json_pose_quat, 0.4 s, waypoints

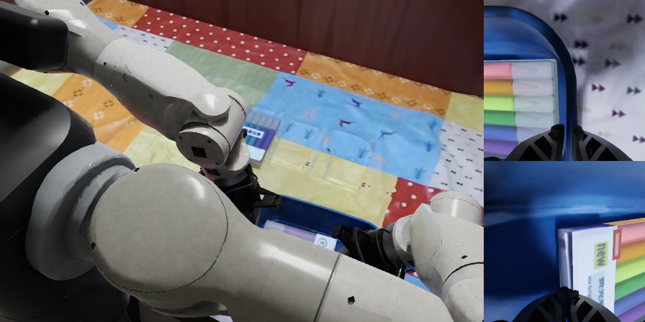R 269 -330 22, -3 53 -85, -7 84 53, 0. L 249 -167 62, 2 -21 -98, -9 97 -21, 4. Camera -168 -356 830, 55 27 -79, 44 -90 0
{"right": {"position": [0.269, -0.330, 0.022], "rotation": [0.004, 0.036, -0.960, -0.278], "gripper": 0.000}, "left": {"position": [0.249, -0.167, 0.062], "rotation": [0.003, -0.044, 0.993, -0.105], "gripper": 0.004}}

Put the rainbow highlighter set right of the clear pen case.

{"right": {"position": [0.265, -0.319, 0.058], "rotation": [-0.017, 0.024, -0.939, -0.341]}, "left": {"gripper": 0.000}}
